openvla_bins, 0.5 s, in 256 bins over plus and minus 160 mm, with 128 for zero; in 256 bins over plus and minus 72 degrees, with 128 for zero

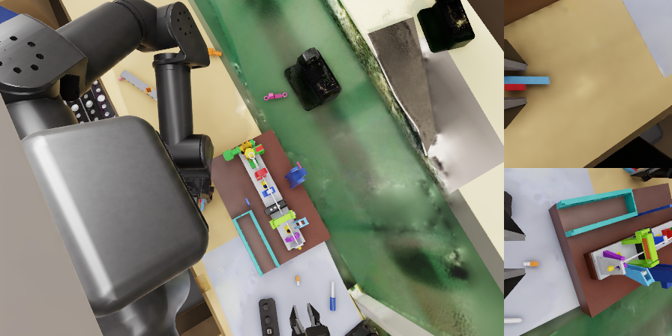R 130 368 770, -8 -43 90, 99 -14 3, 29. L -160 96 951, -2 42 91, -100 -5 0, 28. Camera 973, 0 -18 -98

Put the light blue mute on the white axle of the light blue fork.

128 128 128 128 128 128 73 128 129 129 128 128 128 3
